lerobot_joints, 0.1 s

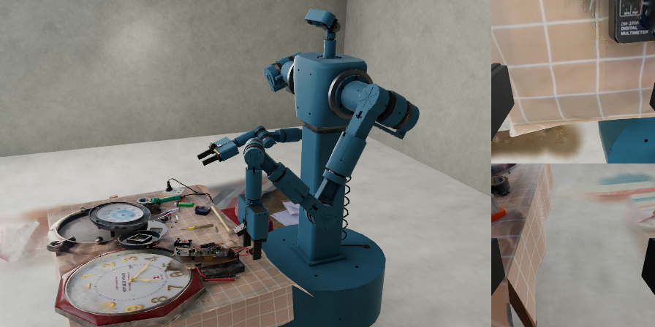R joints 69 -89 75 116 -30 -29 -153, 386 -419 98, 94 1 -35, 2 -100 1, 72. L joints -117 -88 105 -109 -13 133 -22, 464 417 99, 1 -2 -100, 1 -100 2, 72. Camera 945 1678 867, -32 -88 -34, -94 34 0
{"right_j1.pos": 69.2, "right_j2.pos": -88.9, "right_j3.pos": 75.3, "right_j4.pos": 116.3, "right_j5.pos": -29.9, "right_j6.pos": -29.3, "right_j7.pos": -153.3, "right_grip.pos": 100, "left_j1.pos": -117.4, "left_j2.pos": -88.1, "left_j3.pos": 105.3, "left_j4.pos": -108.5, "left_j5.pos": -12.9, "left_j6.pos": 132.9, "left_j7.pos": -22.2, "left_grip.pos": 100}

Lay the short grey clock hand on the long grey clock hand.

{"right_j1.pos": 69.2, "right_j2.pos": -88.8, "right_j3.pos": 75.3, "right_j4.pos": 116.4, "right_j5.pos": -29.9, "right_j6.pos": -29.3, "right_j7.pos": -153.3, "right_grip.pos": 100, "left_j1.pos": -117.2, "left_j2.pos": -88.2, "left_j3.pos": 106.1, "left_j4.pos": -108.9, "left_j5.pos": -13.2, "left_j6.pos": 133.1, "left_j7.pos": -21.5, "left_grip.pos": 100}
